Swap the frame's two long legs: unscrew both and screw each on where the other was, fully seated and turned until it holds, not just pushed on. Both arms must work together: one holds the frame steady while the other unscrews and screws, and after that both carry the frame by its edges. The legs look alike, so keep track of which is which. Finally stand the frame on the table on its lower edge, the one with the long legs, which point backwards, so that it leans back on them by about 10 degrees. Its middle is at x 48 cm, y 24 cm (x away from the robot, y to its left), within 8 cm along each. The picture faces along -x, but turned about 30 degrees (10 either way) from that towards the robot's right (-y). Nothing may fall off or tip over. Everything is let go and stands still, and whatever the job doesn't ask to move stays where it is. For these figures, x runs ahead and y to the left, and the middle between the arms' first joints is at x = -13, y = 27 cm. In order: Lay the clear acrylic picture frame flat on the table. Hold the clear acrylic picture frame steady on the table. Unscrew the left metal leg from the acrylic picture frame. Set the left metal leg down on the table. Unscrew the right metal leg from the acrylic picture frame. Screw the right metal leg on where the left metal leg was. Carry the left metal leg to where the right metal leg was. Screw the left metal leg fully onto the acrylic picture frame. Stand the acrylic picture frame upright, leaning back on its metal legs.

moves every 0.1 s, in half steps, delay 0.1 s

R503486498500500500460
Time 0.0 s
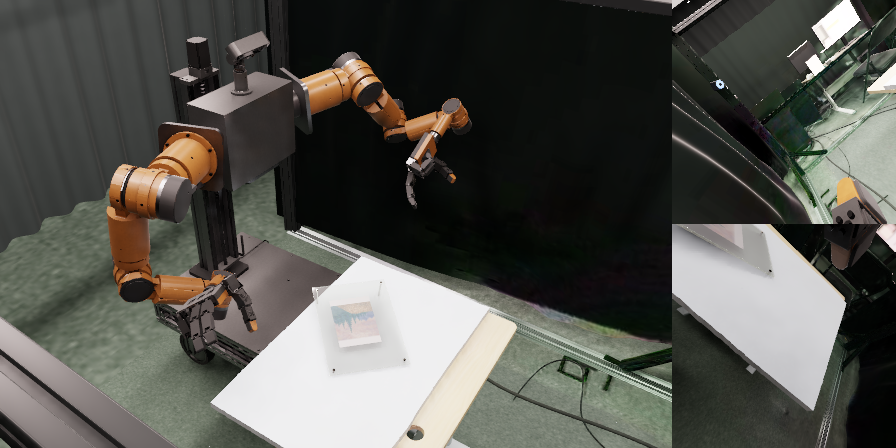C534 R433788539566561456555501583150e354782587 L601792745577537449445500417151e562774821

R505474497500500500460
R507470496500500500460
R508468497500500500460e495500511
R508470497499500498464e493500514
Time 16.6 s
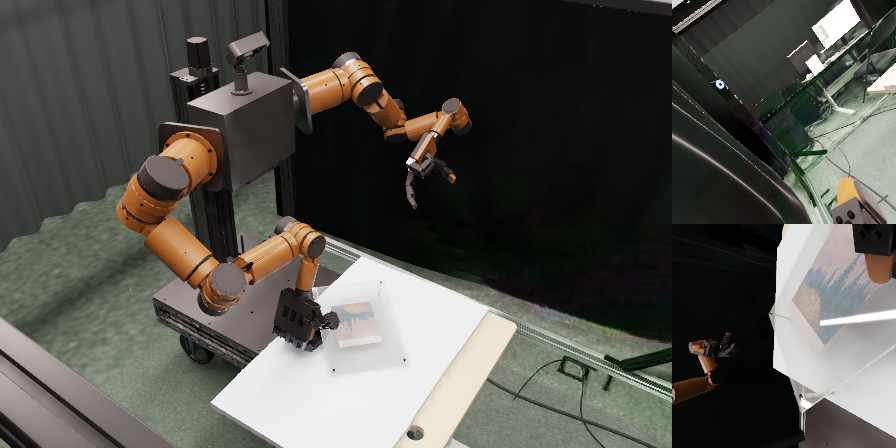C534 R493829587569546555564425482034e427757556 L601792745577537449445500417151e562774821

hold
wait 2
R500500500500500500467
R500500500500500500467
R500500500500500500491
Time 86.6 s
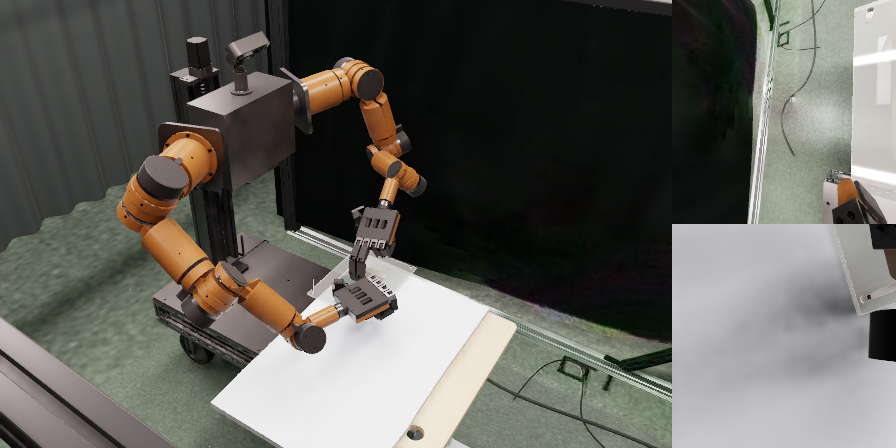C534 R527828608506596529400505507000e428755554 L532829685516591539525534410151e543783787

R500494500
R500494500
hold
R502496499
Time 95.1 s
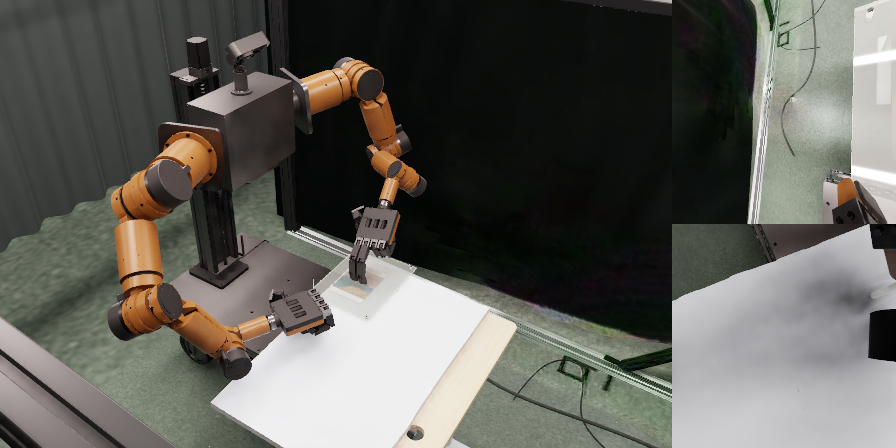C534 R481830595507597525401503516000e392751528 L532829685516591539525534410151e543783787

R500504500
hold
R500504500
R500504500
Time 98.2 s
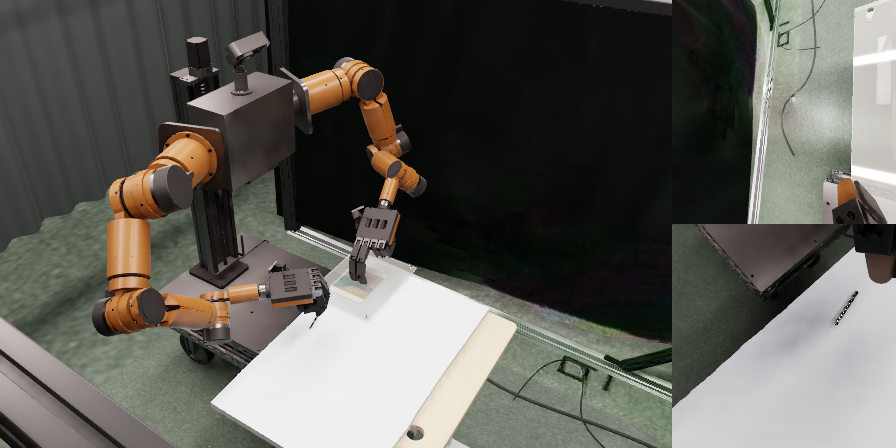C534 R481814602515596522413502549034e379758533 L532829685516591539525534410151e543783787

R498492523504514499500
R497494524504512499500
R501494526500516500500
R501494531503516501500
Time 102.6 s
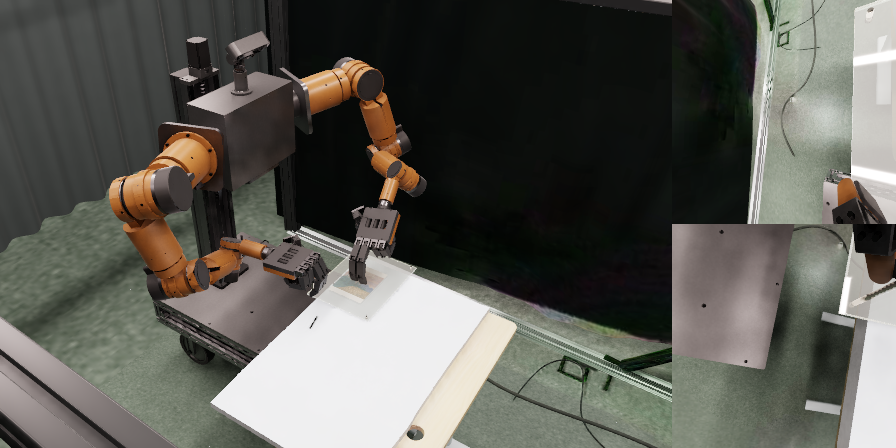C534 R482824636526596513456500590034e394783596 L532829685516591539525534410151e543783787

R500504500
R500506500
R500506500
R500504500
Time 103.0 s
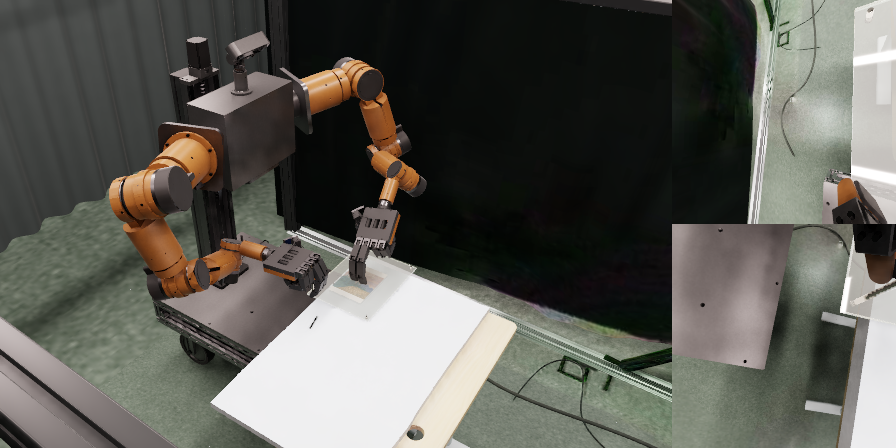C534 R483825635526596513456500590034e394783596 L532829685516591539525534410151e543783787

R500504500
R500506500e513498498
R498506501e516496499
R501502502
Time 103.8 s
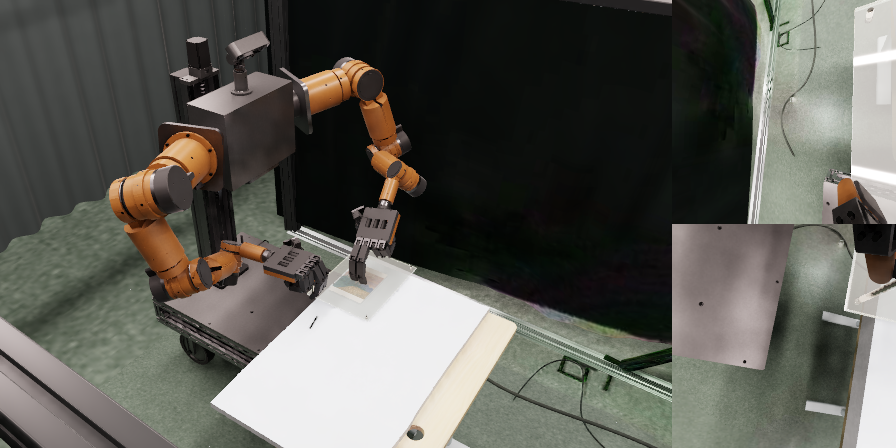C534 R482827635526596513456500590034e396783596 L532829685516591539525534410151e543783787

hold
R501500502
R501498504
R499498503500500500485
R500500500500500500485
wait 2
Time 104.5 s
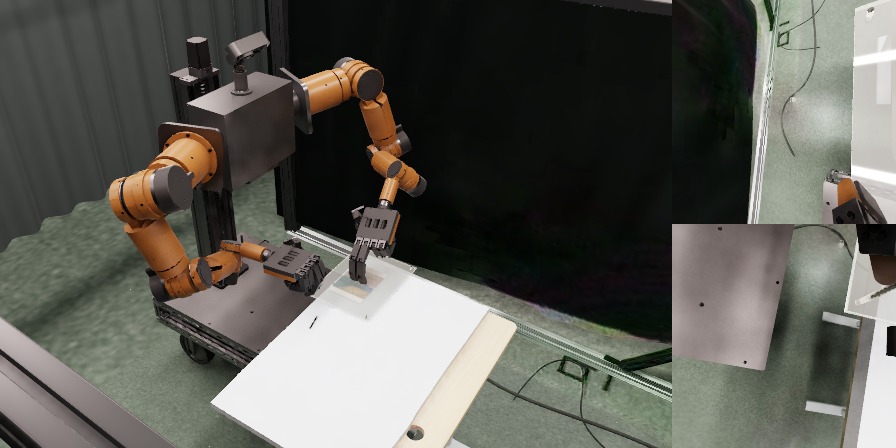C534 R482826636526596513456500590018e396783596 L532829685516591539525534410151e543783787

hold
hold
R500502500500500500494
R500504500500500500494
R500504500
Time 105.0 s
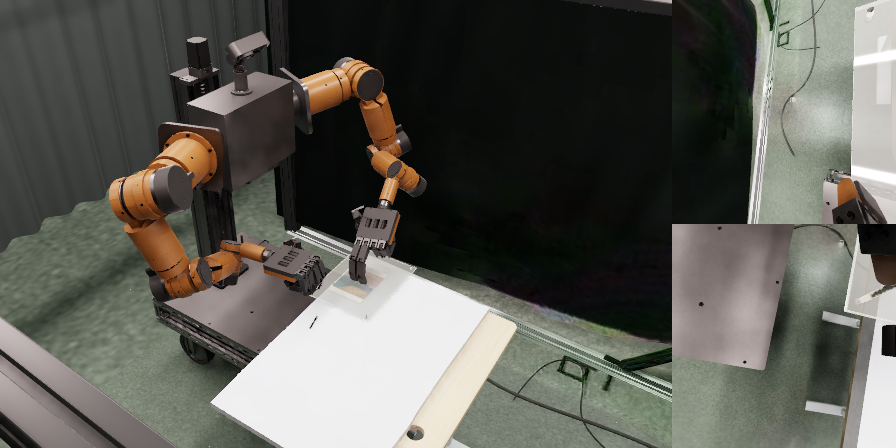C534 R482827636526596513456500590013e396783596 L532829685516591539525534410151e543783787

hold
R498504501
R498506501
R500504500e514496500
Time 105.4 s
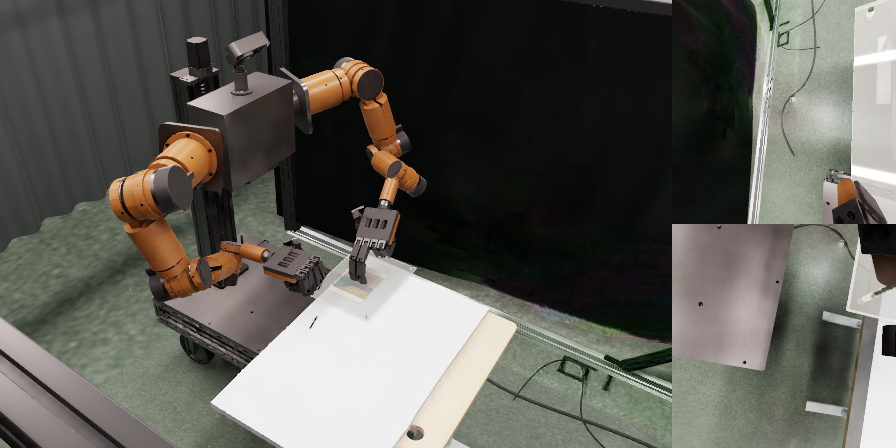C534 R482828636526596513456500590012e396783596 L532829685516591539525534410151e543783787

R500502500e516496499
R501502502499500498489
R501504502502500499489
R500504500
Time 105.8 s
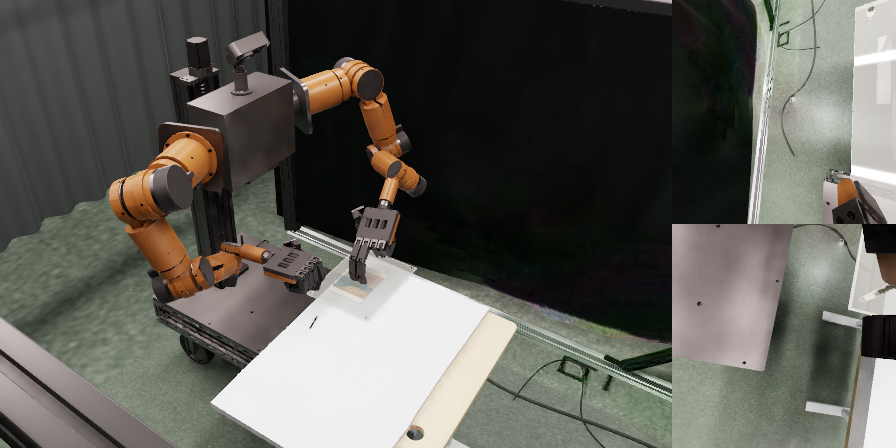C534 R482828636526596513456500590000e398783597 L532829685516591539525534410151e543783787

R500504500
hold
hold
hold
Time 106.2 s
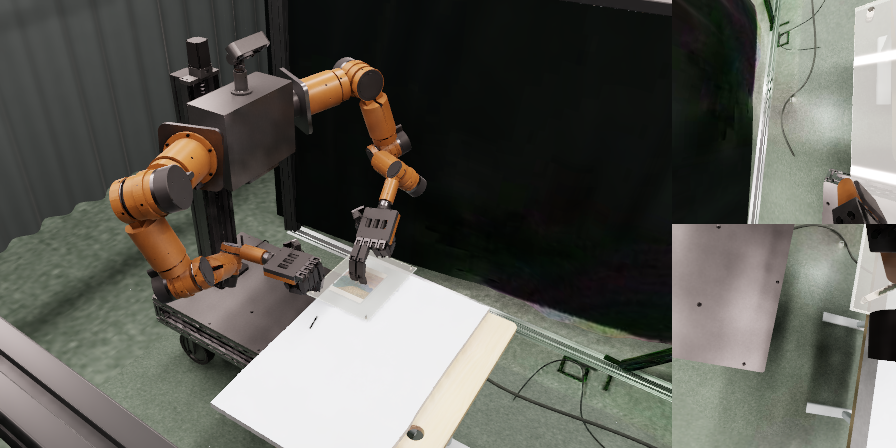C534 R482829636527595514456499590000e398783597 L532829685516591539525534410151e543783787

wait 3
R499500498
R496500498
R494500499
hold
hold
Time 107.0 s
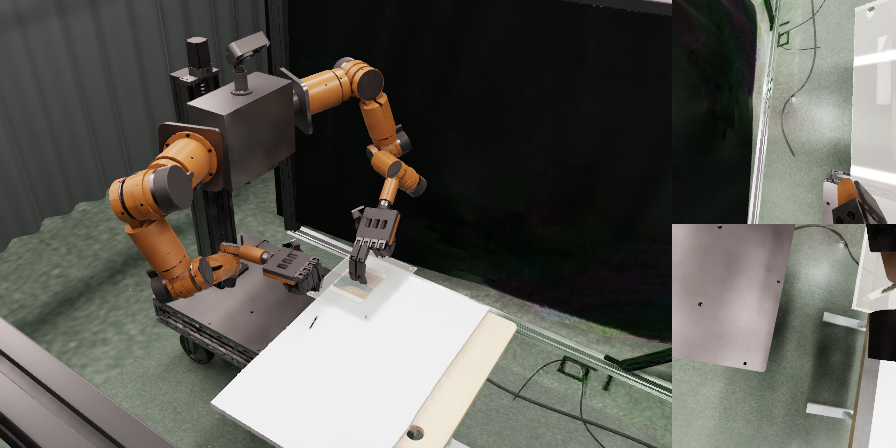C534 R482829636526595514456499590000e397783596 L532829685516591539525534410151e543783787

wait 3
R500498500500500500516
R500496500500500500516
R501492502500500500521
R502490503500500500511
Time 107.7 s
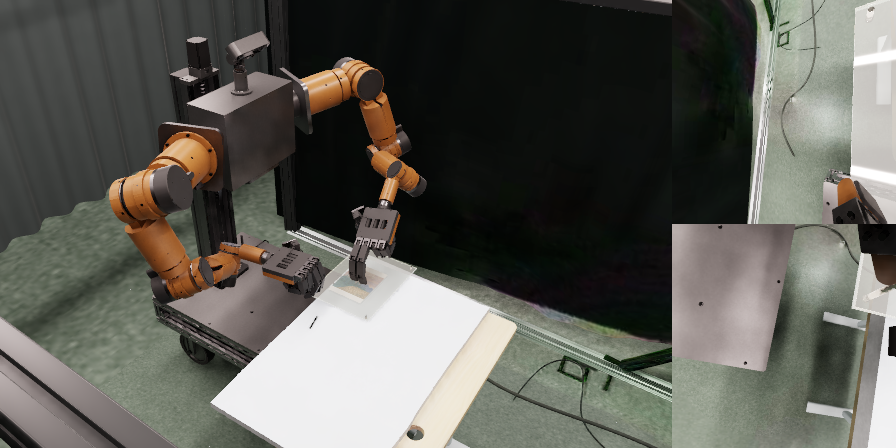C534 R482828636526596514456499590022e397783596 L532829685516591539525534410151e543783787

R505490504500500500508
R508490504
R505494504
Re511498502
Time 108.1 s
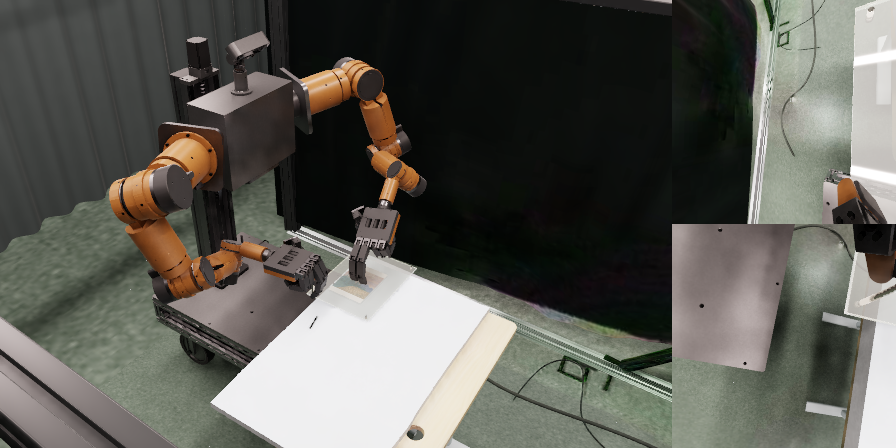C534 R483826637526596514456499590035e398782596 L532829685516591539525534410151e543783787

hold
hold
hold
hold
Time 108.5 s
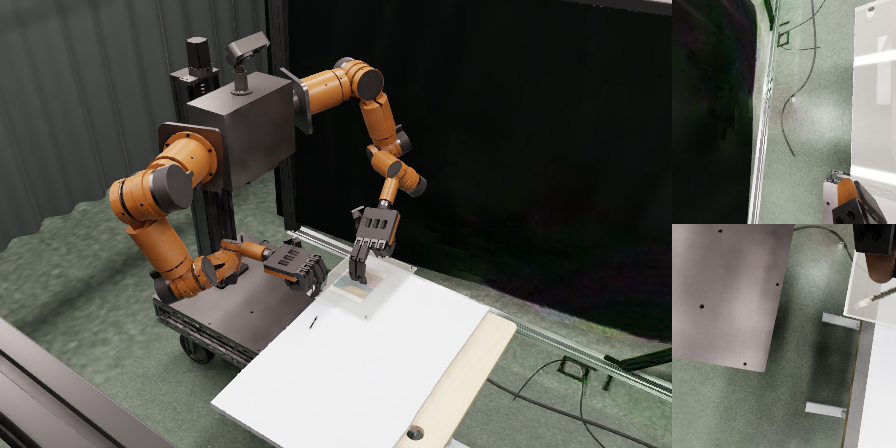C534 R483826637526596514456499590034e400782596 L532829685516591539525534410151e543783787

R500500500
R501502497
R501502497497500499485
R500500500497500499485
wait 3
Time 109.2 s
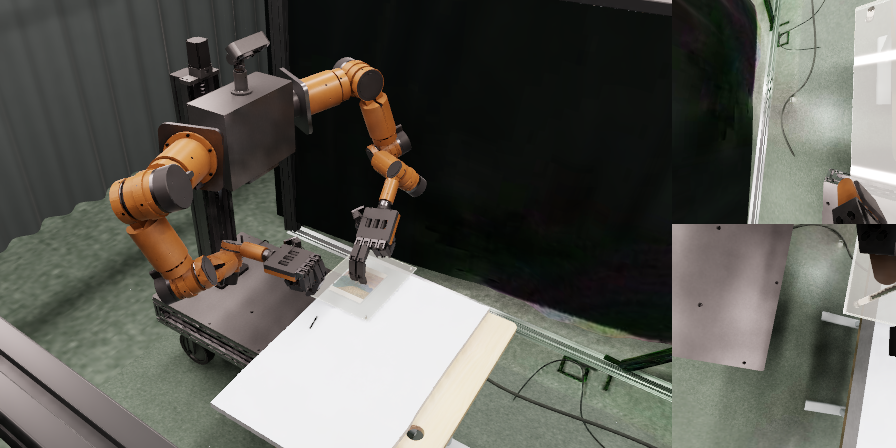C534 R483826636526596513456500590019e400782596 L532829685516591539525534410151e543783787

R500502500500500500493
R500504500500500500493
R500504500
hold
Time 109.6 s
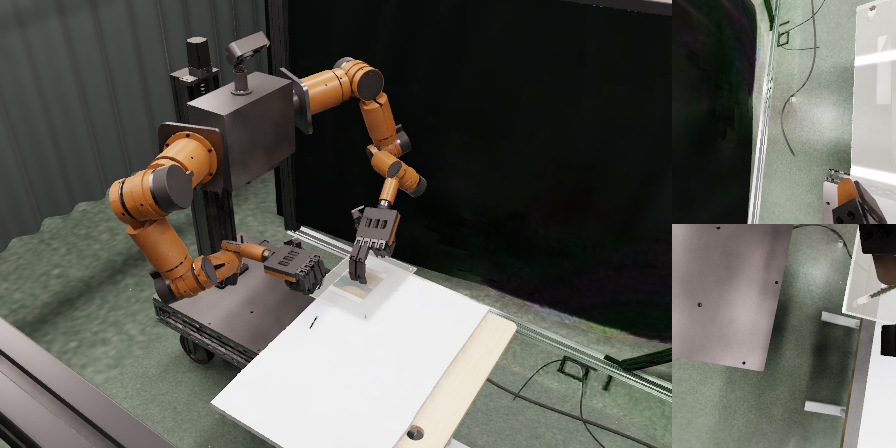C534 R483827636527596513456500590012e400782597 L532829685516591539525534410151e543783787

R498504501
R498506501
R500506500e510498500
Re512496499
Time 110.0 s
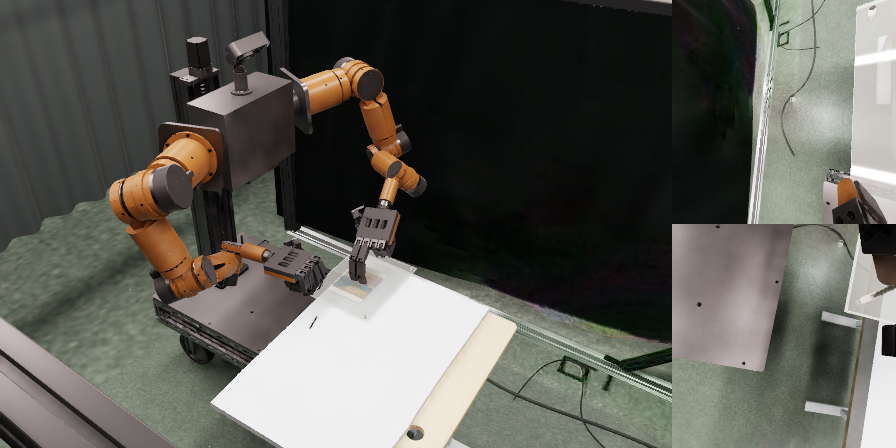C534 R483828636526596513456500590012e400782597 L532829685516591539525534410151e543783787

R501502502500500500489
R500504500500500500489
R500504500
hold
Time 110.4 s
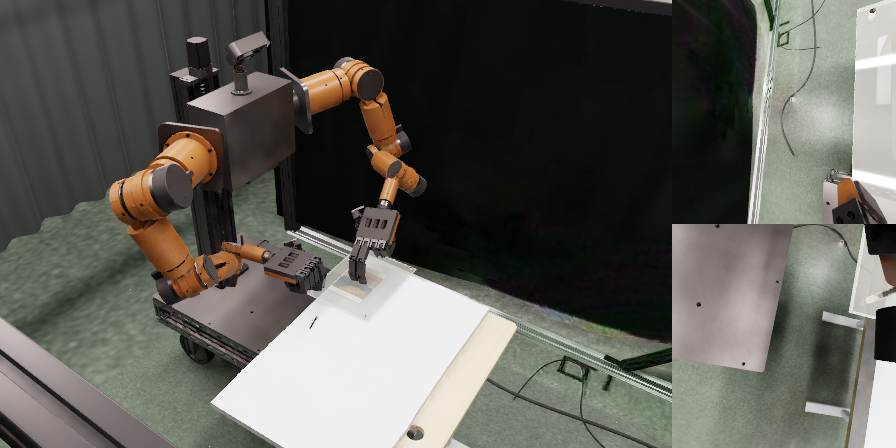C534 R483829636526596513456500590000e401782597 L532829685516591539525534410151e543783787

hold
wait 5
R501500502500484500500
R502500503500470500500
R502500499500468500500
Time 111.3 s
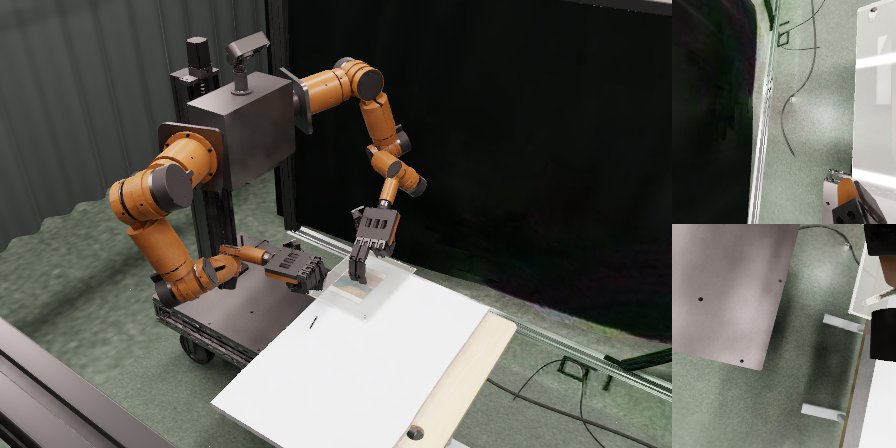C534 R483829637525596515448500585000e401782591 L532829685516591539525534410151e543783787

R502500499500466500500
R502500499500466500500
R502500499498468501500
R502500499498466501500
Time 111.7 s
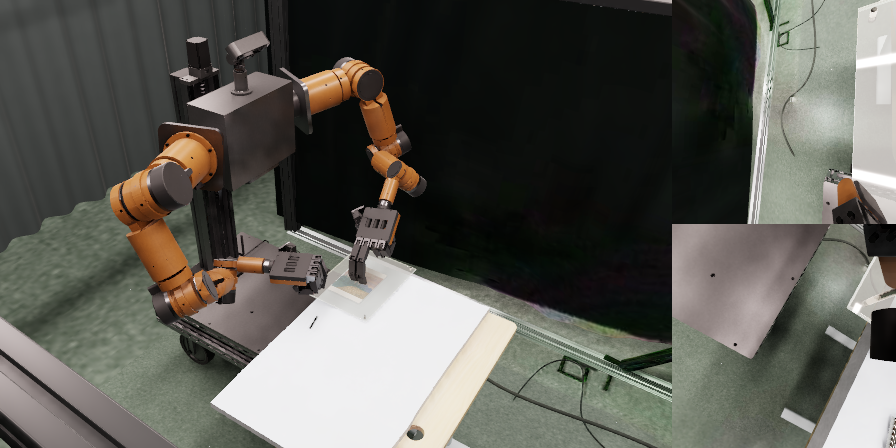C534 R483829638520596521428500569000e404779574 L532829685516591539525534410151e543783787

R503498498500466500500
R503498498499468498500
R503500498499468498500
R502500499498466501500e536454446
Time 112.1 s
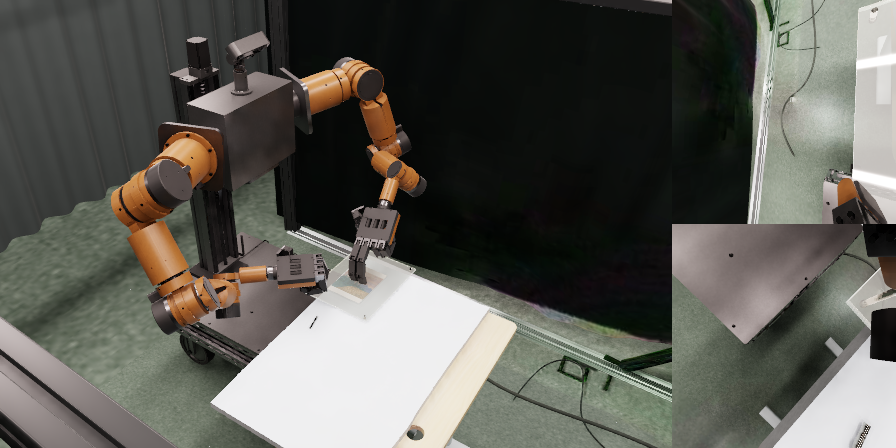C534 R483829639513596526412499547000e409771559 L532829685516591539525534410151e543783787

R502500499498466501500e540450451
R503498498499468498500
R503498498499468498500
R502500499497466499500
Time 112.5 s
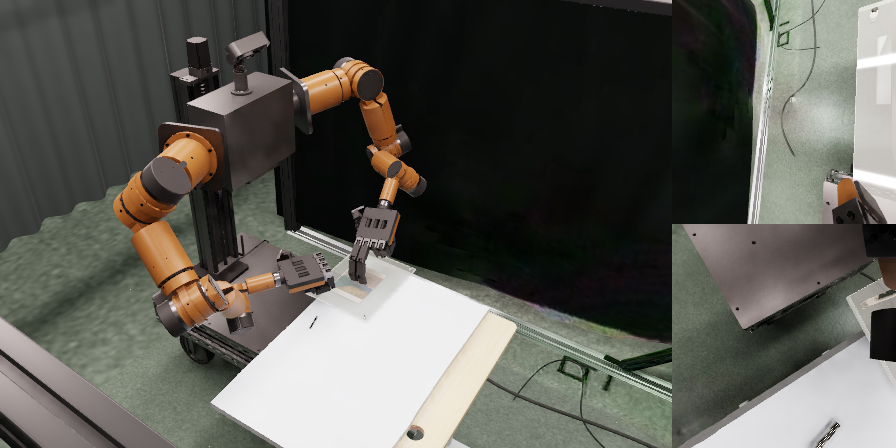C534 R483829640505595529403499523000e417761549 L532829685516591539525534410151e543783787

R503500498497466499500
R503498498499468498500
R503500498499468498500
R503500501497466499500
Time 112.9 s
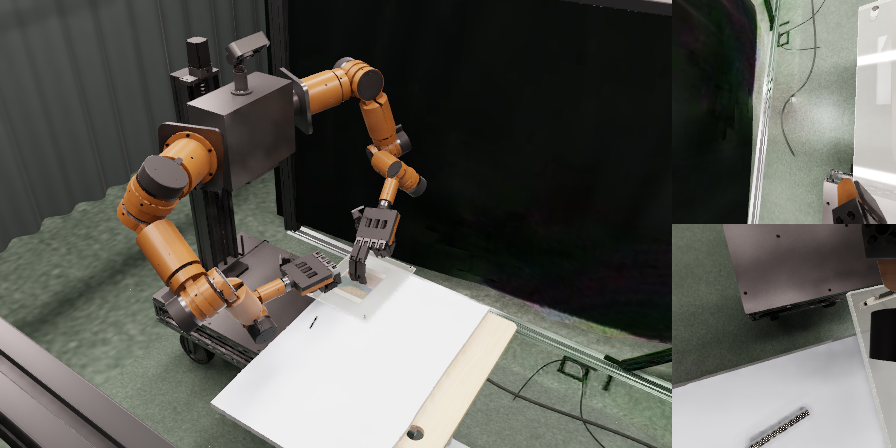C534 R482829641497595530400498496000e424752546 L532829685516591539525534410151e543783787

R503500501497466499500
R503500498499482498500e508492502
R503500498e488506493
hold
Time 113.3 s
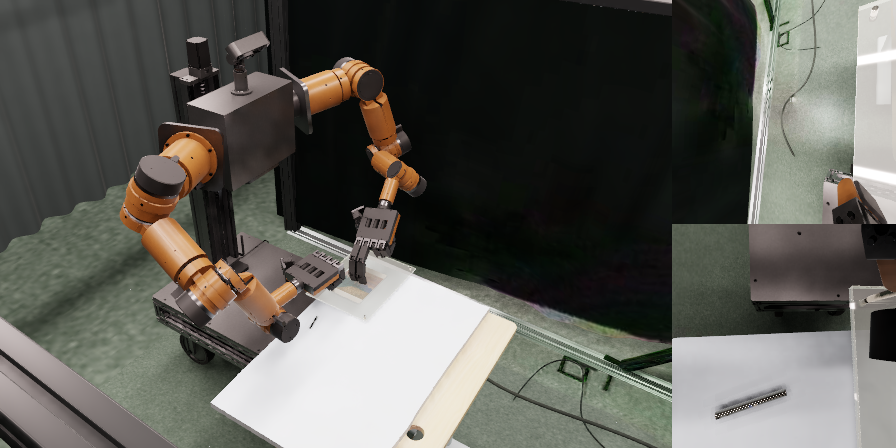C534 R482829641492596528402498478000e429747547 L532829685516591539525534410151e543783787

hold
hold
R502500499500500500516
R502500499500500500516
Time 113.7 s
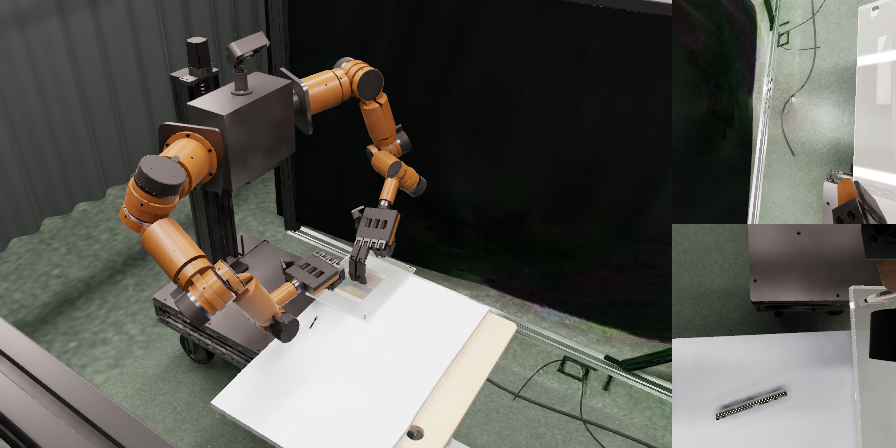C534 R482829641492596528402498478004e429747546 L532829685516591539525534410151e543783787

R500500500500500500509
hold
hold
hold
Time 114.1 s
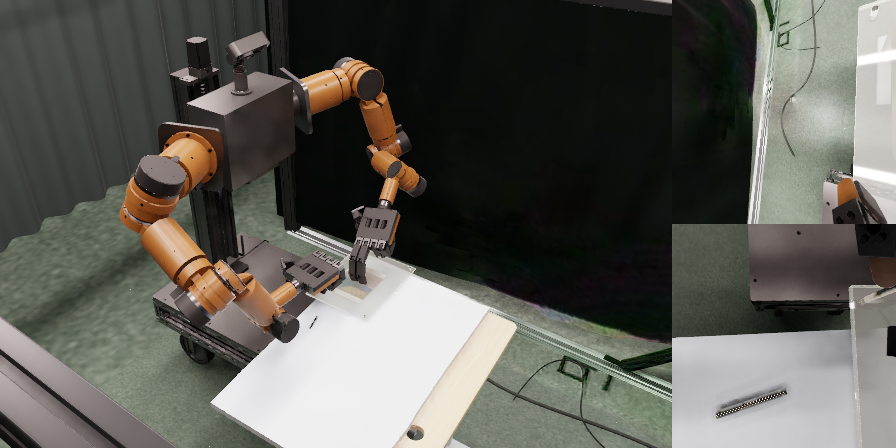C534 R483829641492596528402499478017e429747546 L532829685516591539525534410151e543783787

hold
R500496500500500500514
R500494500500500500514
R501492497499516498507
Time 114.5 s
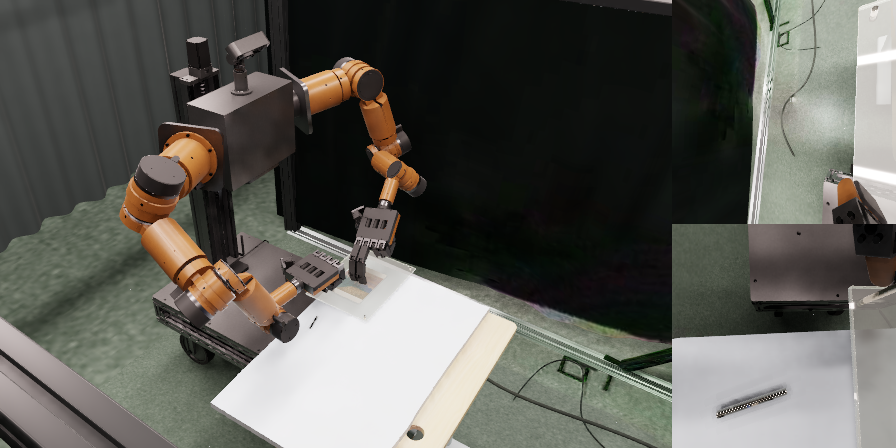C534 R482828641492596528402498478029e428748546 L532829685516591539525534410151e543783787

R501492494501532497500e438540477
R496492498503536501500e431550484
R495492496503536501500
R494496499504518502500
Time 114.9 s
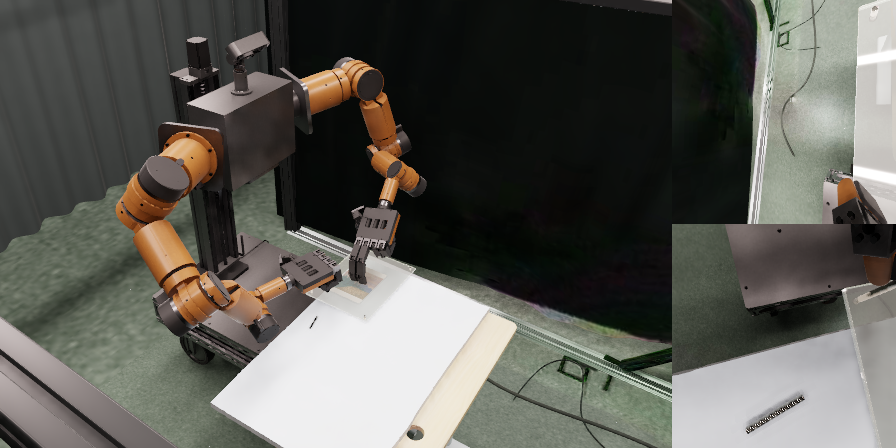C534 R483826639503596528400501505034e418754543 L532829685516591539525534410151e543783787

R495500503
hold
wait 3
R501502497
R501502497500500500485
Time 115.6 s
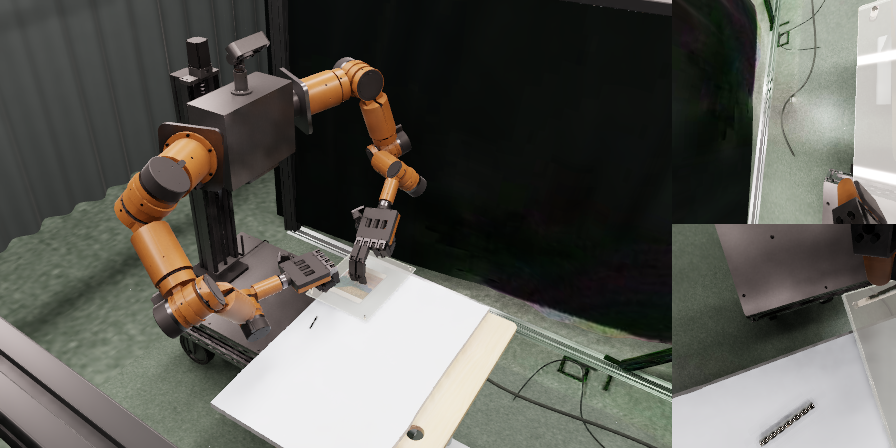C534 R483826640501596529400500506034e416756543 L532829685516591539525534410151e543783787

R500500500500500500485
hold
hold
hold
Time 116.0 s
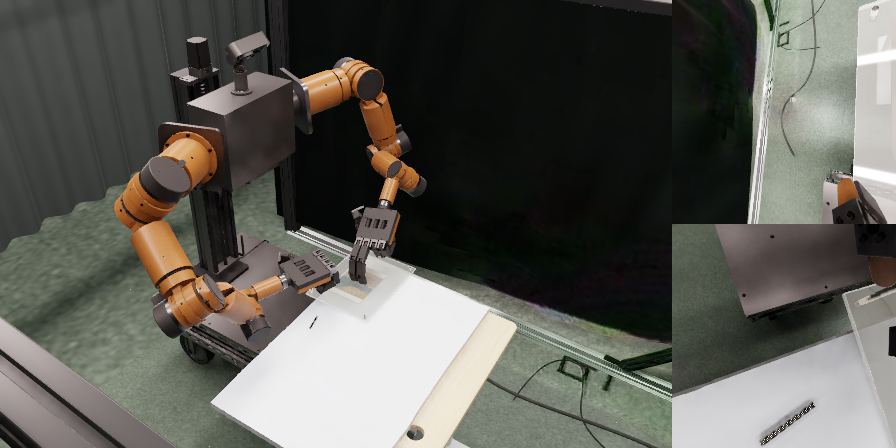C534 R483826640501596529400500506019e416756543 L532829685516591539525534410151e543783787

R500502500500500500493
R500504500500500500493
R500504500
R500504500
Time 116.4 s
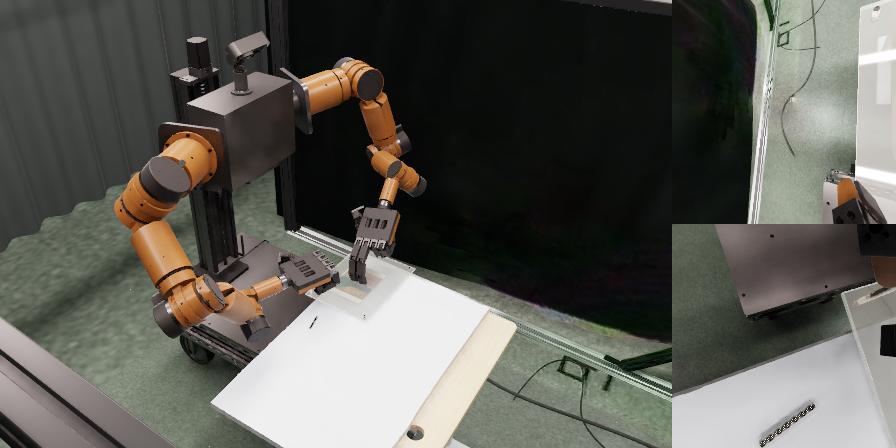C534 R483827639502596529400500506011e416757543 L532829685516591539525534410151e543783787

R498504501
R498504501
R500506500
R500504500
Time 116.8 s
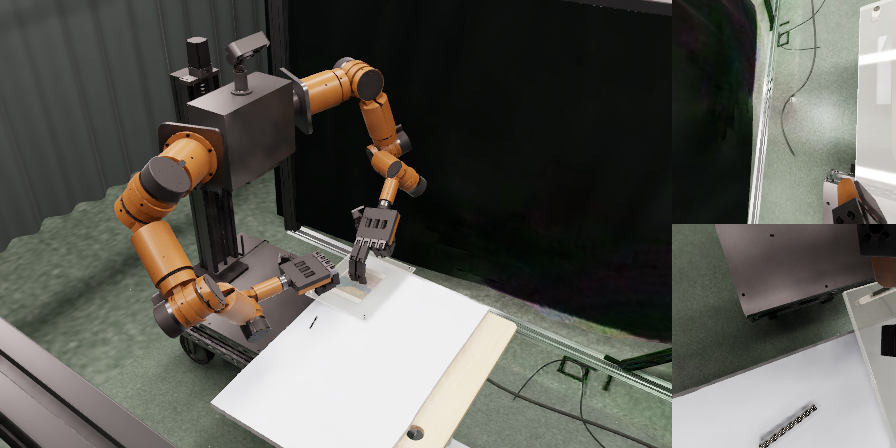C534 R483828640502596529400500506012e416757544 L532829685516591539525534410151e543783787

R500504500500500500490
R500504500500500500490
R500504500
hold
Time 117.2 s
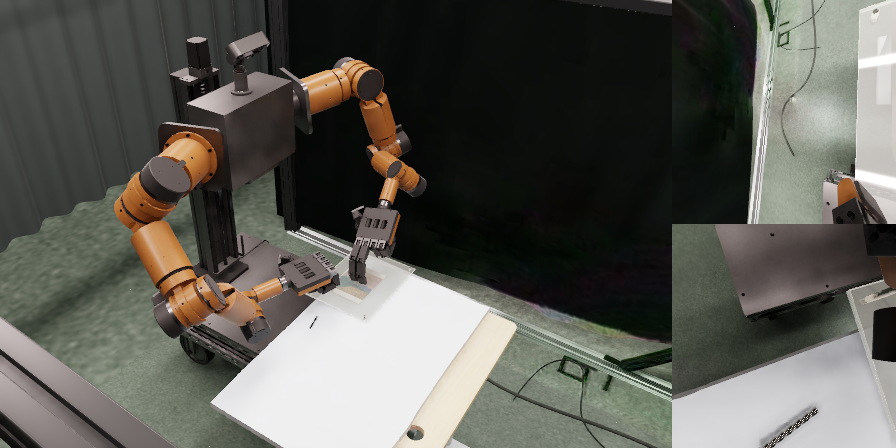C534 R483828640501596530400500506000e416757544 L532829685516591539525534410151e543783787

hold
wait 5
R498500501
R496500501
hold
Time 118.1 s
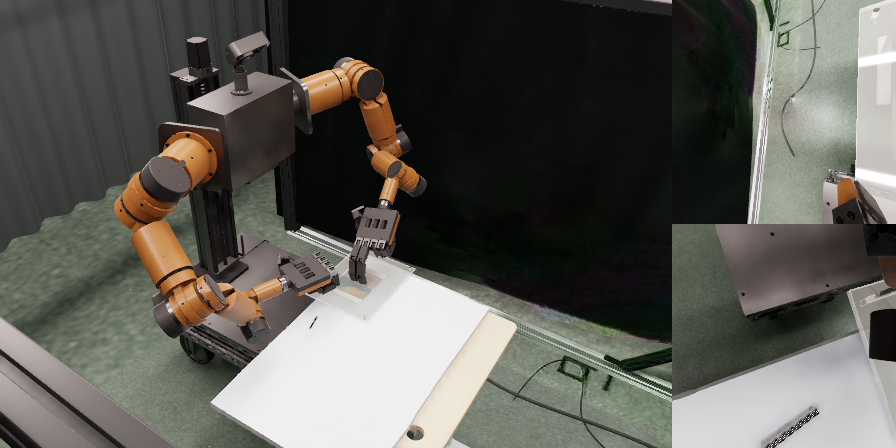C534 R482829640502596529400500506000e416757544 L532829685516591539525534410151e543783787

hold
hold
hold
hold
R501500502
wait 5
R499498503500484500500
R498496504500468500500
R505498497498482497500
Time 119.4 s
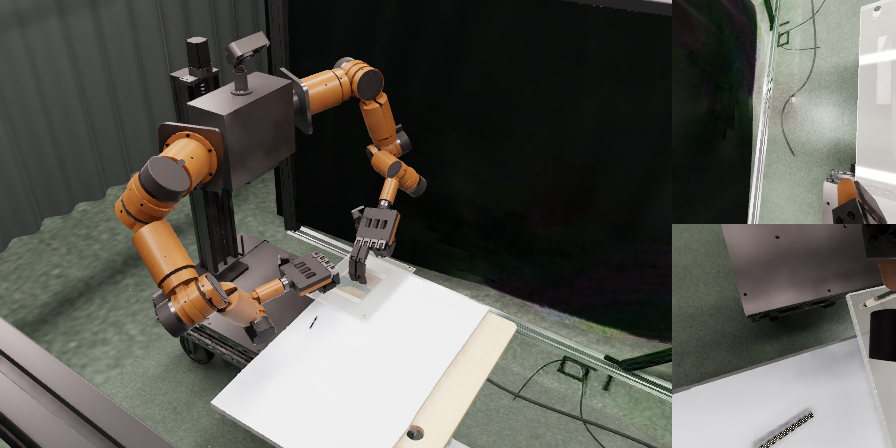C534 R482828641498595531400499497000e418755544 L532829685516591539525534410151e543783787

R505500497
hold
hold
hold
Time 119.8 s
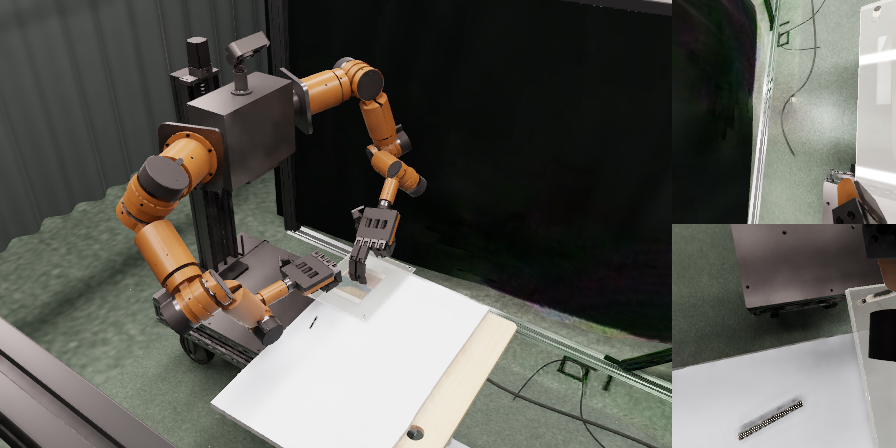C534 R482828640498596529400500493000e420753544 L532829685516591539525534410151e543783787

R500500500498500497500
R498500501494500492500
R497500502493500490500
R497500502495500489500
R498500501498500494500
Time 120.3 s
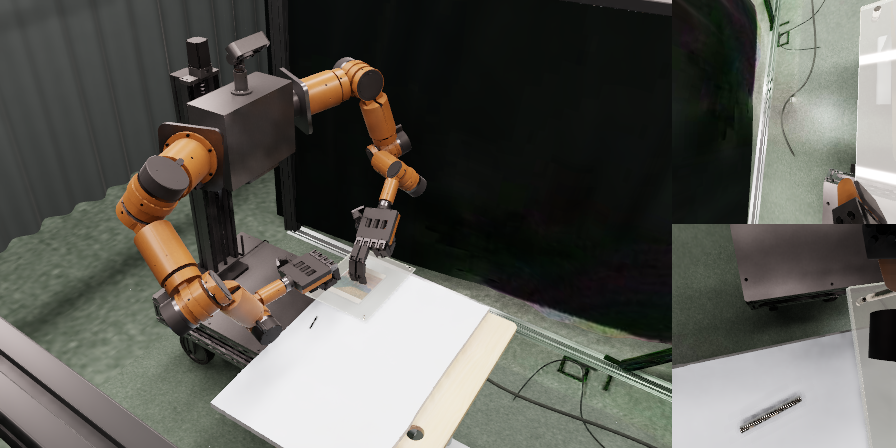C534 R482828640504597525400507493000e420754544 L532829685516591539525534410151e543783787

hold
hold
hold
R500502500
R500504500
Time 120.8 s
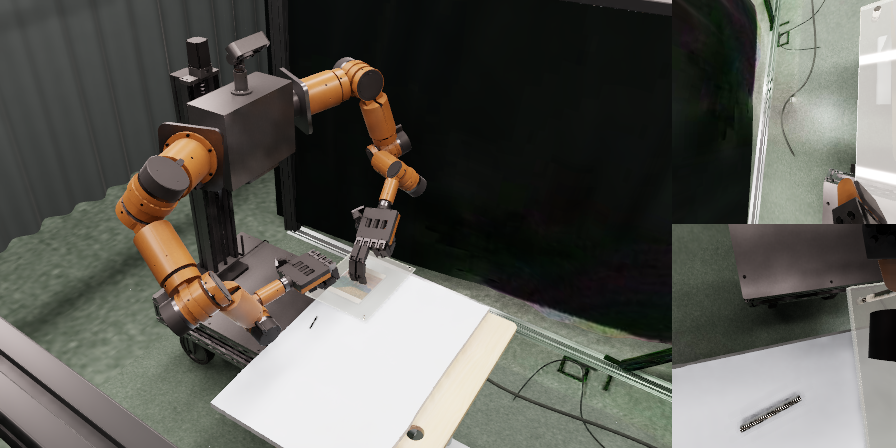C534 R482828641506597525401508493000e419755544 L532829685516591539525534410151e543783787

hold
R500504500
R500506500
R500504500
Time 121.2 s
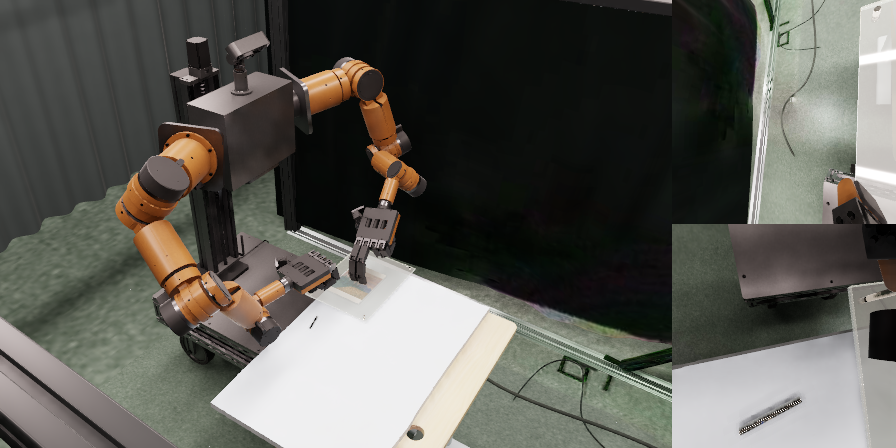C534 R482829641506597525401508493000e420755545 L532829685516591539525534410151e543783787

R500500500
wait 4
R500496500
R500494500
R500496500
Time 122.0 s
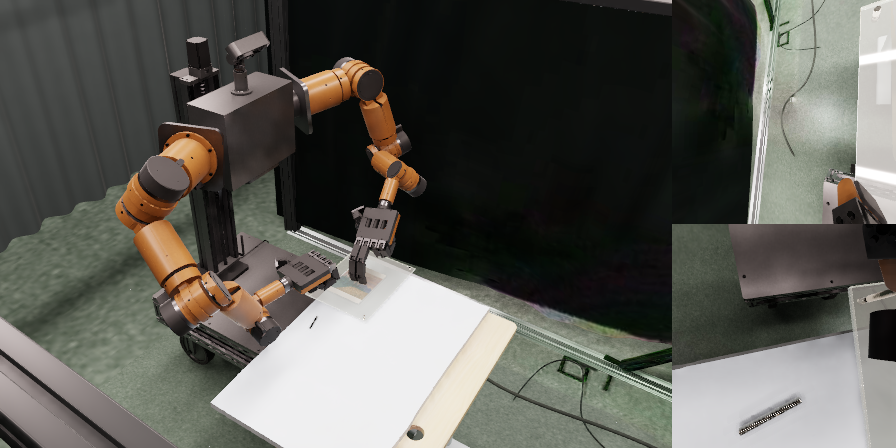C534 R482829641506597525401508493000e420755545 L532829685516591539525534410151e543783787

R500496500
R500494500
R500494500
R500496500
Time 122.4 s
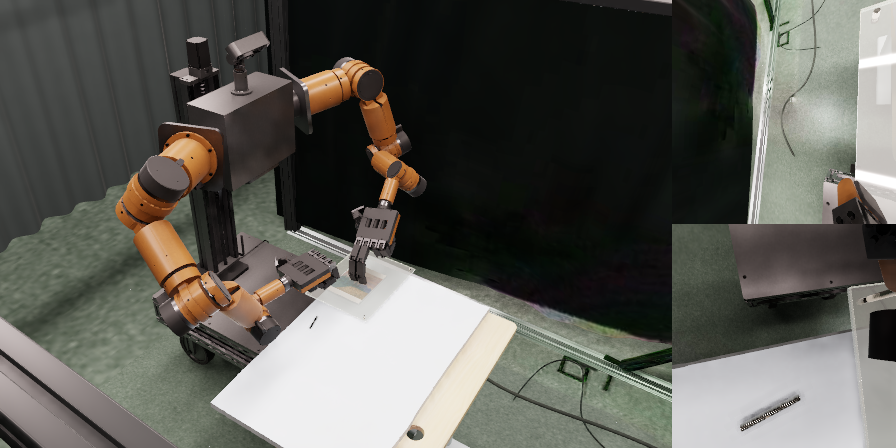C534 R482828641506597525401508493000e419754544 L532829685516591539525534410151e543783787

R500496500
R500494500
R500494500
R500496500
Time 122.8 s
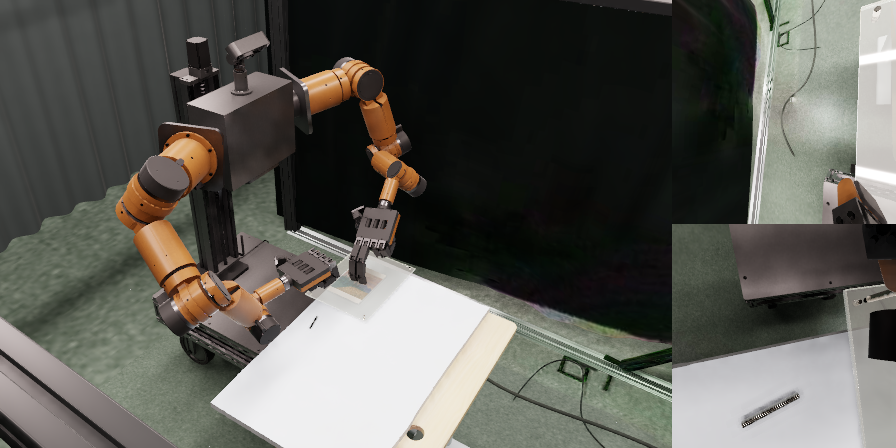C534 R482827641506597525401508493000e419754543 L532829685516591539525534410151e543783787

R500496500
R500494500
R501494502e489504495
R501496502e489504495
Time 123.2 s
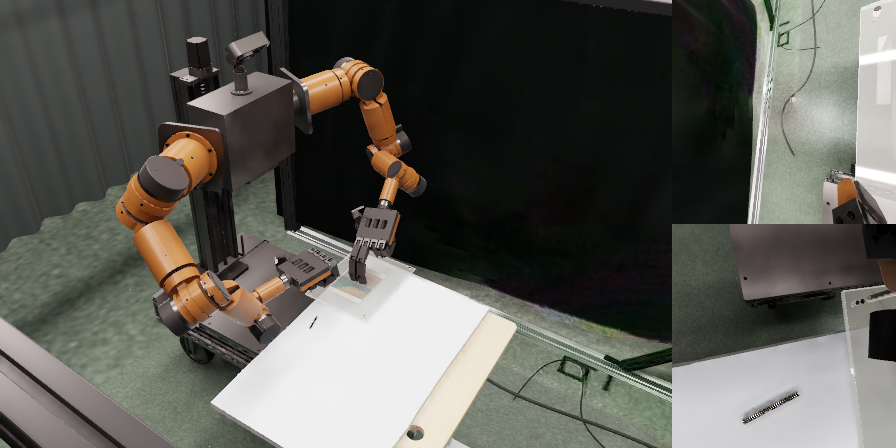C534 R482826641506597525401508492000e419753543 L532829685516591539525534410151e543783787

R502496499
R500496500
R500494500
R500494500
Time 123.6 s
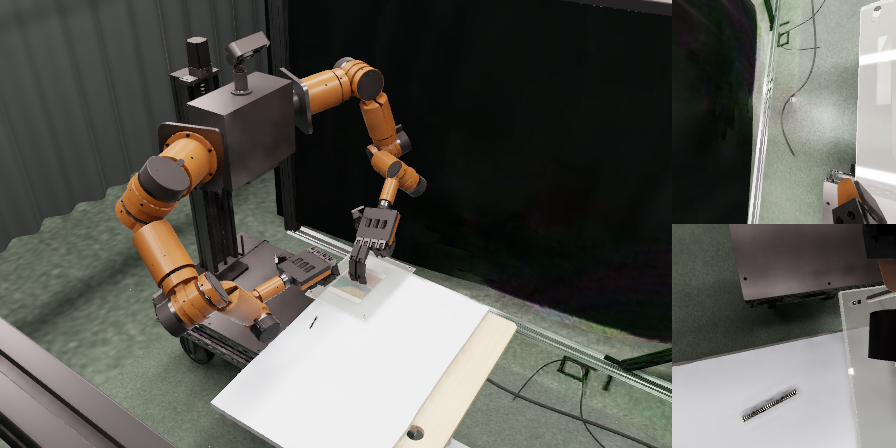C534 R482825641506597525401508493000e418754542 L532829685516591539525534410151e543783787

hold
hold
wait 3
R520480487498504501500
R537460473497508499500
